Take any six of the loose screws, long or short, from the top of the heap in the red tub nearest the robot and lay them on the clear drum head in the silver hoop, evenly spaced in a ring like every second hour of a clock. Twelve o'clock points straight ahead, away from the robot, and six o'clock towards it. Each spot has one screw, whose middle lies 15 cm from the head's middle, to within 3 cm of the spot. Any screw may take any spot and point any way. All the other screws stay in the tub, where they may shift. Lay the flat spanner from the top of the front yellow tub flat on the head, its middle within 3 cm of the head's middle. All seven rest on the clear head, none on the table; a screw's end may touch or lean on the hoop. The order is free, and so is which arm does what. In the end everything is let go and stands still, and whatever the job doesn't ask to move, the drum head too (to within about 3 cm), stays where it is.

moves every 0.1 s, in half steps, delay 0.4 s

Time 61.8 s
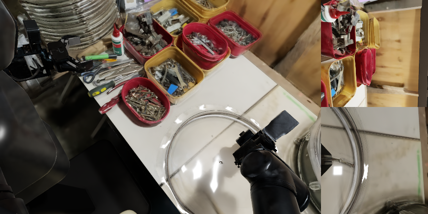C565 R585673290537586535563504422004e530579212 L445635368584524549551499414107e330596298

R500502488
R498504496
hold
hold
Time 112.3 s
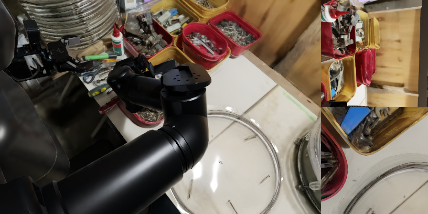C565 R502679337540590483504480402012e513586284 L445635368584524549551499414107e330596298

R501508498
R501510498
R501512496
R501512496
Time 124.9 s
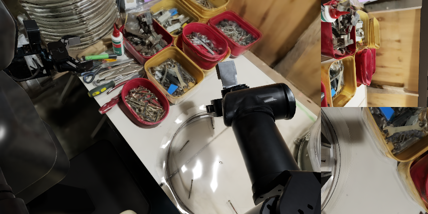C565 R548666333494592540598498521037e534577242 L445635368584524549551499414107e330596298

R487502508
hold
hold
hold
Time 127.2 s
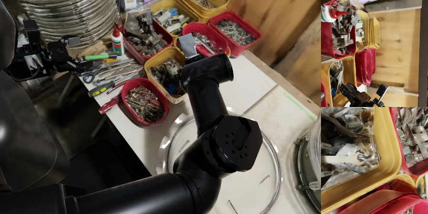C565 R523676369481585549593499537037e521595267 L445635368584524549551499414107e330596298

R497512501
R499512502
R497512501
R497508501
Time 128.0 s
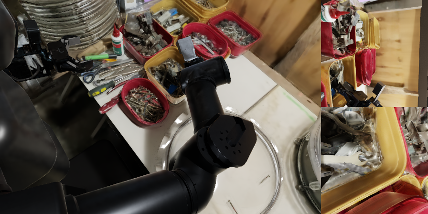C565 R523680369481585549593499537037e519597269 L445635368584524549551499414107e330596298

R496510502
R497506501500500500463
R497502501502500501463
R497500501502498501473
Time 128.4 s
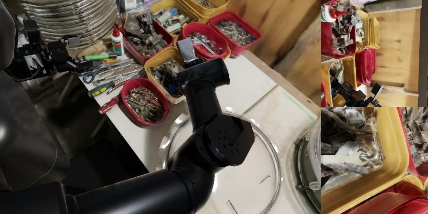C565 R523682370481585549593499537037e519598269 L445635368584524549551499414107e330596298

R497500501500500500472
R499500502500500500472
hold
hold
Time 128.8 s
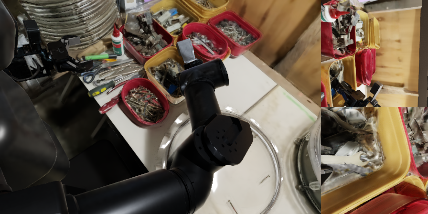C565 R523682370481585549593499537028e518598269 L445635368584524549551499414107e330596298

hold
hold
hold
hold
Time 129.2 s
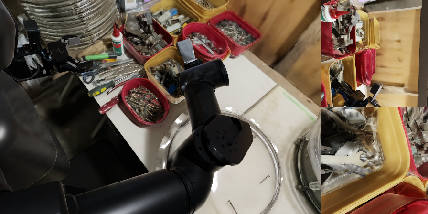C565 R523682370481585549593499537028e518598269 L445635368584524549551499414107e330596298

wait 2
R498488499
R497476501
R499478502
R502474504
R501472503
R501464506
R499464504
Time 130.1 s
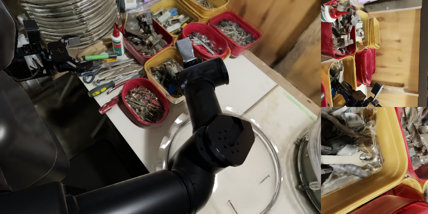C565 R522681370480585549593500538028e519597269 L445635368584524549551499414107e330596298

R501470503
R501470503
R501468503
R499466504
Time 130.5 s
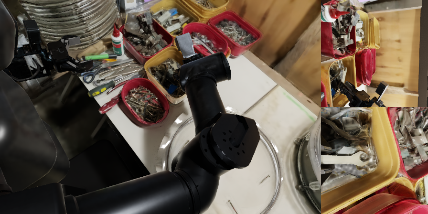C565 R521676370480585549593500538028e521595268 L445635368584524549551499414107e330596298

R499464504
R501464503
R502464504
R502472504
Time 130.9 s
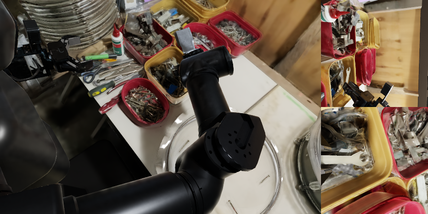C565 R521670370480585549593500538028e522593267 L445635368584524549551499414107e330596298

R501470503
R499468502
R499464504
R499466504
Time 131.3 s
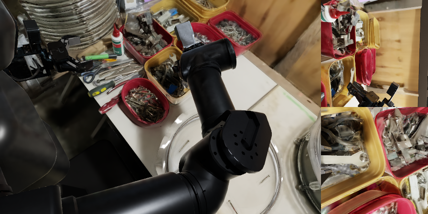C565 R520665370480585549593500538028e524590267 L445635368584524549551499414107e330596298

R502476504
R503488502
R503496499
hold
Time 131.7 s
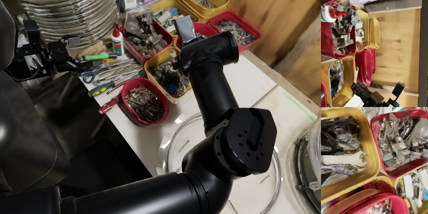C565 R520659371480585549593500538028e525588267 L445635368584524549551499414107e330596298

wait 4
R507500493e503500495
R526506474500506500490e511498476
R551514447498512499490e521498449
R575522418498518499490e529496423
R588526391498524499490e531494398
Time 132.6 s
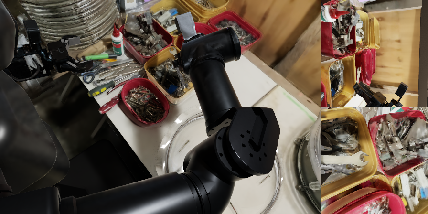C565 R520657370481585549593499537028e526587265 L445635368584524549551499414107e330596298

R594528363497528498490e530490378
R592526345497530501490e521484363
R586524329496534502490e509478355
R576520318494536501490e497472352
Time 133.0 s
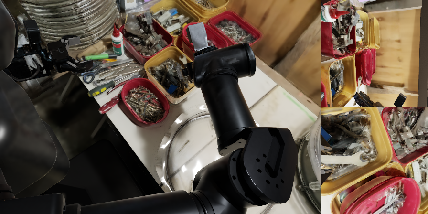C565 R531659359486585551596499528028e529586255 L445635368584524549551499414107e330596298

R559514319494536501490e483468355
R543508325494536501490e472464364
R528504337494536501490e463462378
R516500355496532502490e458464393
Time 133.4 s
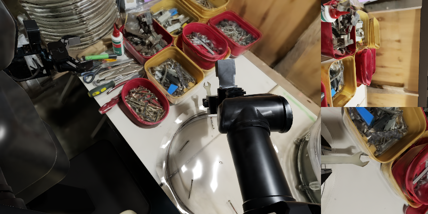C565 R548663329497586552600500506028e533583229 L445635368584524549551499414107e330596298

R507496380496526502490e459470413
R502496410496520502490e466476439
R496498447499512502490e478486464
R498500477e491494485
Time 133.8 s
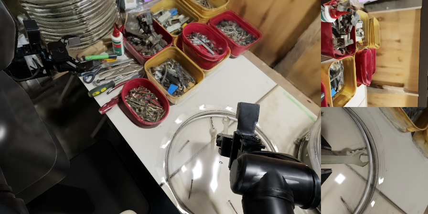C565 R556664297509587548598500481028e528576204 L445635368584524549551499414107e330596298

R499502494
hold
hold
hold
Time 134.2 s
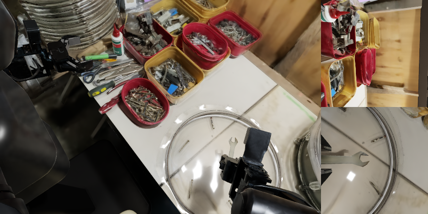C565 R557663281514588545595501469028e522572192 L445635368584524549551499414107e330596298

R499514502
R499526502
R497534498
R498532496
R498532496
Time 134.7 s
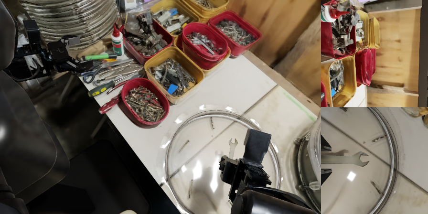C565 R557663281514588546595501469028e522572192 L445635368584524549551499414107e330596298

R497532498
R497534498
R498534499
R498536496
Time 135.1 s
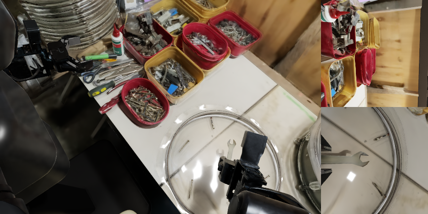C565 R557668281514588546595501469028e522573193 L445635368584524549551499414107e330596298

R497534498
R497522498
R497520498
R499524497
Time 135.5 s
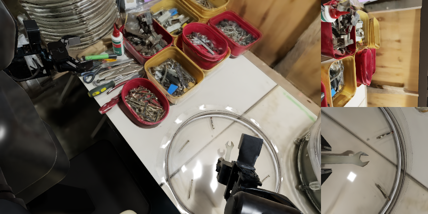C565 R557674281514588546595501469028e523576195 L445635368584524549551499414107e330596298

R498528496
R497526498
R498518499
R497516498
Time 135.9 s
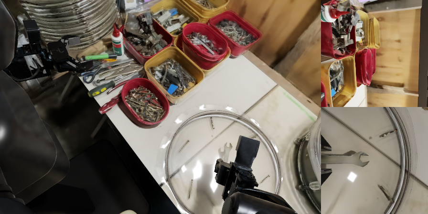C565 R557678281514588546595501469028e523577196 L445635368584524549551499414107e330596298

R498516499
R497516498
R498510499498500499514
R498506499498500499510
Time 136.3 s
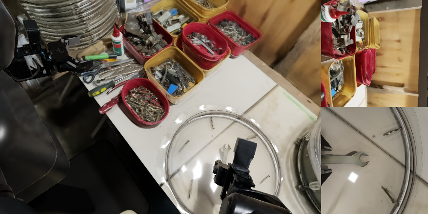C565 R557682281514588546595501469028e524579197 L445635368584524549551499414107e330596298

R498504499499500502509
R499504497
hold
hold
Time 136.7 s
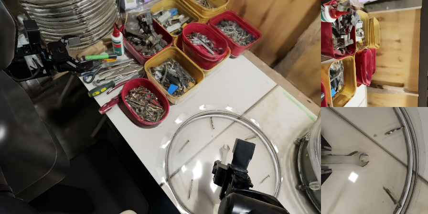C565 R557684281514588546595501469036e524580198 L445635368584524549551499414107e330596298

hold
hold
hold
R498488499
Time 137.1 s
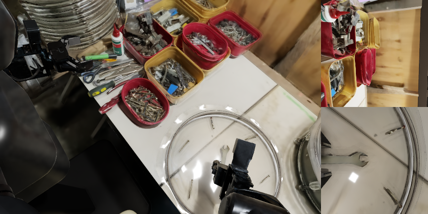C565 R557684281514588545595501469037e524580198 L445635368584524549551499414107e330596298

R498476499
R502476504
R504474505501500498540
R502470504501500498540
R505476503501500498540
R503488502501500498540
R502496501501500498528
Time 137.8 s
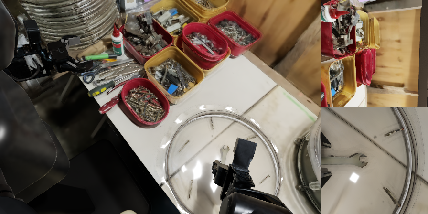C565 R556682281513588545595501469043e524579197 L445635368584524549551499414107e330596298

R502496501501500498516
hold
hold
hold
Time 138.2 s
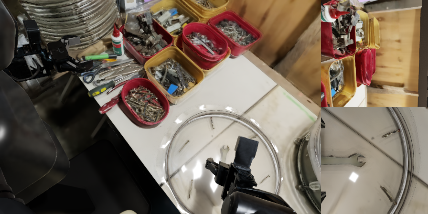C565 R556679281514588545595501469097e523577196 L445635368584524549551499414107e330596298

R502492494e496494492
R501474469503502499500e484480470
R500448442506502499500e465462441
R496428418507502497500e443446419
R487414407508502498500e425436410
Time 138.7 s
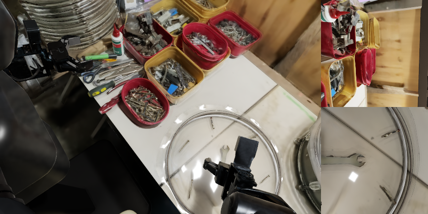C565 R557678281514588545595501469107e523577195 L445635368584524549551499414107e330596298

R474412404507502497500e411432413
R469412413506502494500e403434422
R462420430506502494500e405442437
R466436446e419454456
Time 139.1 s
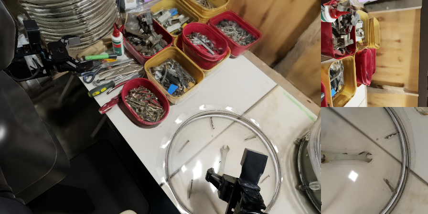C565 R555667269515586549595501469107e515569184 L445635368584524549551499414107e330596298

R478460469504500498500e447472475
R492482487e476488489
R498496496
hold
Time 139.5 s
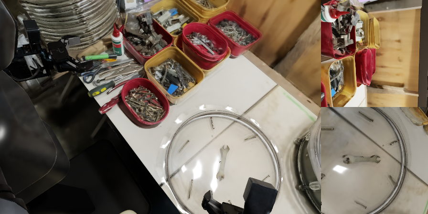C565 R548651254517584552595500468107e498558170 L445635368584524549551499414107e330596298

hold
hold
hold
hold
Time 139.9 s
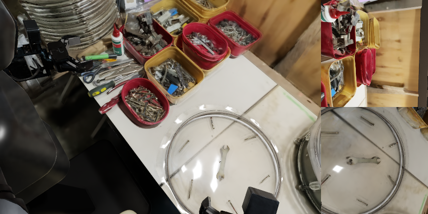C565 R547648251518583553595500469107e493555168 L445635368584524549551499414107e330596298

hold
hold
hold
hold
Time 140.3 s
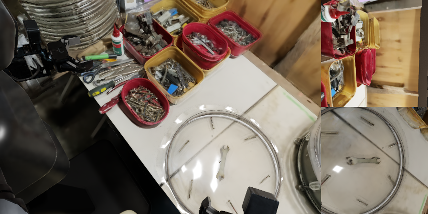C565 R546648251518583553595500469107e493555168 L445635368584524549551499414107e330596298

hold
hold
hold
hold
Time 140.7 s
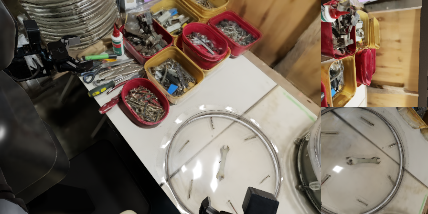C565 R546648251518583553595500469107e493555168 L445635368584524549551499414107e330596298

done
